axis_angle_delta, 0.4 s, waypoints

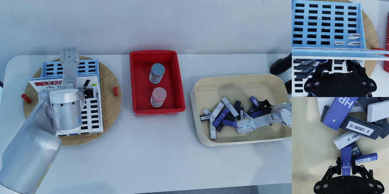R 557 -325 31, 29 -14 -95, 90 39 22, 19. L 595 331 143, 52 5 -85, 10 -99 0, 27. Camera 300 203 868, 35 -10 -93, -3 -99 10

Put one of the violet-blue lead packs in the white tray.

right position: -0.5 0.0 3.0; gripper: 0.9
left position: -1.0 0.0 2.0; rotation: 0.37 -0.92 -0.11 0.3; gripper: 2.7
